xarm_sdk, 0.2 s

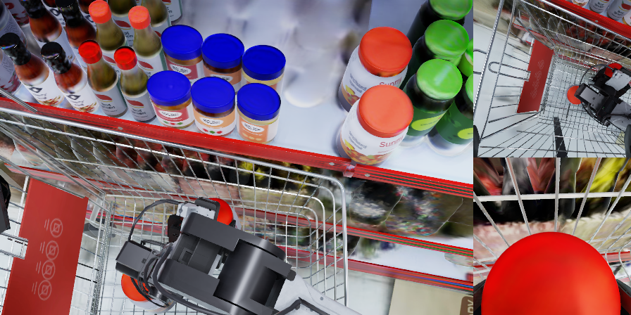R 348 19 -206, 69 -47 -55, -50 -86 12, 80. L 274 276 292, 44 -2 -90, 1 -100 2, 98. Camera 58 26 802, 38 -7 -92, -19 -98 0
right.set_servo_cartesian([347.8, 19.0, -206.0, 167.6, -56.0, -19.7])
right.set_gripper_position(693)
left.set_servo_cartesian([274.4, 275.7, 291.5, 178.6, -26.1, 1.1])
left.set_gripper_position(850)

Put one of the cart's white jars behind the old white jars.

right.set_servo_cartesian([356.2, 17.4, -173.8, 166.3, -59.5, -18.6])
right.set_gripper_position(477)
left.set_servo_cartesian([274.4, 275.6, 291.6, 178.6, -26.1, 1.1])
